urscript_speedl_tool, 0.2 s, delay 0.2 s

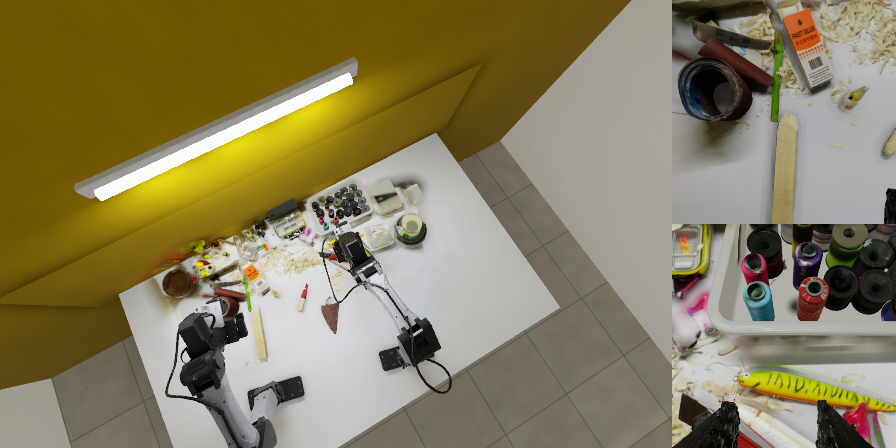R 20 1167 267, -30 76 59, 90 2 43, 35. L -330 1017 -16, -8 90 43, 96 -4 26, 94. Camera 1314, 0 96 27, 100 0 0

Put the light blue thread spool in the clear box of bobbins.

speedl(in_tool([-0.021, 0.007, -0.022, -0.01, -0.01, 0.00]), a=5) # right
rq_move(163) # right
speedl(in_tool([0.000, 0.000, 0.000, 0.00, 0.00, 0.00]), a=5) # left
rq_move(0) # left
